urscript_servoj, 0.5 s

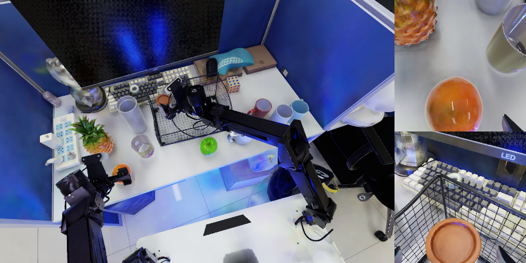R joints 38 135 111 6 -1 -2, 546 120 160, 73 59 -34, 64 -77 1, 73. L joints 22 66 41 -25 18 16, 308 371 116, 66 -7 -75, -2 -100 7, 87. Camera 67 120 773, 44 -11 -89, -24 -97 0
servoj([0.6560, 2.3575, 1.9350, 0.1019, -0.0262, -0.0397]) # right
rq_move(42) # right
servoj([0.3815, 1.1588, 0.7093, -0.4280, 0.3211, 0.2793]) # left
rq_move(2) # left

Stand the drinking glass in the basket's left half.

servoj([0.6563, 2.2917, 1.8294, 0.1350, -0.0127, -0.0347]) # right
rq_move(58) # right
servoj([0.3491, 1.1667, 0.7260, -0.4369, 0.3156, 0.2879]) # left
rq_move(59) # left
